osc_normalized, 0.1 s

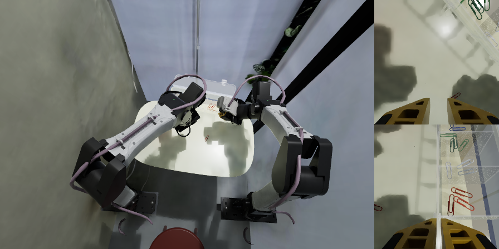R 368 -111 94, 24 70 -68, 97 -15 18, 2. L 307 34 121, 27 -8 -96, 56 -80 23, 14. Camera 8 16 817, 38 2 -92, 7 -100 1

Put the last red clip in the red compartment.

[0.000, 0.000, 0.000, 0.000, 0.000, 0.000, 1.00, -0.045, -0.030, -0.018, 0.029, -0.019, -0.108, 0.70]
